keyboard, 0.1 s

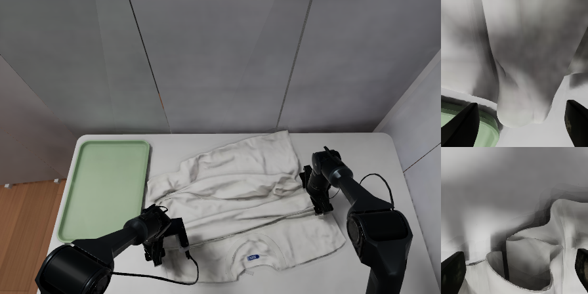R 284 944 312, 6 99 -14, 20 -15 -97, 95. L -230 933 175, -27 96 -5, 31 4 -95, 73. Camera 970, -2 88 47, 100 2 0

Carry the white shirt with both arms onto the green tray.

R> d1 x1 L> x1
